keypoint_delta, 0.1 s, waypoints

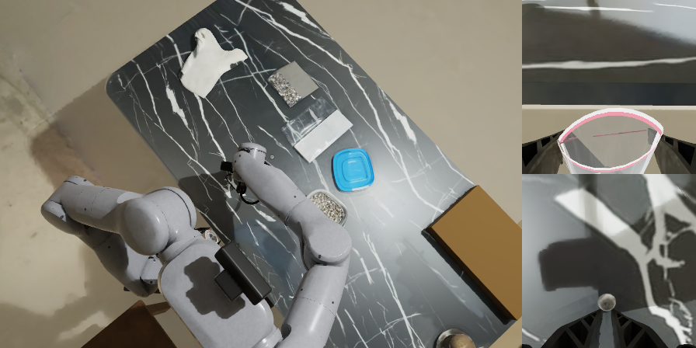R -58 1338 340, -14 98 17, -97 -16 16, 5. L -151 1394 143, 63 57 53, 65 -1 -76, 52. Camera 1351, 0 97 24, 100 0 0

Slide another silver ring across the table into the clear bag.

R497499483495501486504503488 L500500500494500508506500493
